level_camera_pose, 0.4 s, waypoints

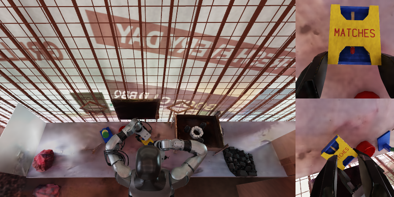R 13 1003 274, -43 89 14, -90 -42 -11, 24. L -43 1078 363, 29 93 -24, -70 3 -72, 60. Camera 1191, -1 84 54, 100 2 0
R503751319457589514410458489024 L489770341529593476430503428060

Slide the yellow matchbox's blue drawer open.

R507754325475593529408487464024 L495766343519593468415500448053
